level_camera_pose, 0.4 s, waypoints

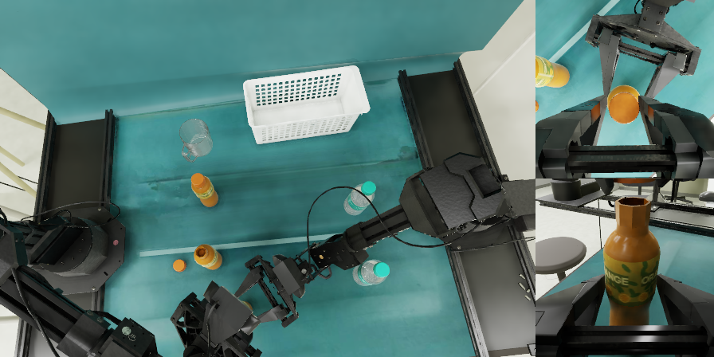R -68 755 -24, -83 8 -55, -55 0 83, 42. L -69 660 -24, 32 85 42, 79 0 -61, 27. Camera 844, -1 94 34, 100 2 0
R483689244417508445445500583042 L483665244532585542579500439027

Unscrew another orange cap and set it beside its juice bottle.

R483689244417509445445500583000 L473667243539585536568500426000
